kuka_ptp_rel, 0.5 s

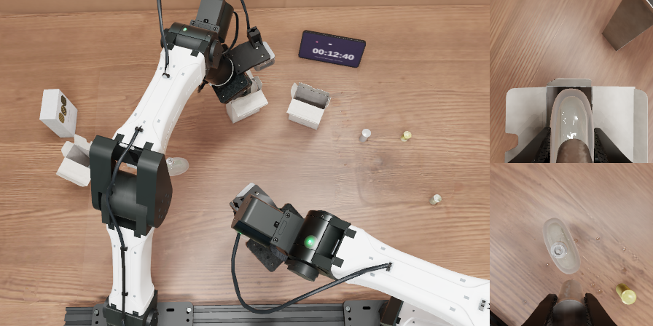R joints 62 79 57 -52 5 18, 156 4 126, 24 22 -94, 68 -73 1, 18. L joints -18 127 115 -60 18 43, 465 46 129, 18 -41 -90, -90 -44 2, 28. Camera 31 36 905, 32 1 -95, -1 -100 -1

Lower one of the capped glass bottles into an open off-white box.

R: PTP_REL {A1 0.33, A2 0.05, A3 0.11, A4 0.04, A5 0.06, A6 -0.12}
R: GRIP(13.8)
L: PTP_REL {A1 0.00, A2 0.00, A3 0.00, A4 0.00, A5 0.00, A6 0.06}
L: GRIP(23.3)
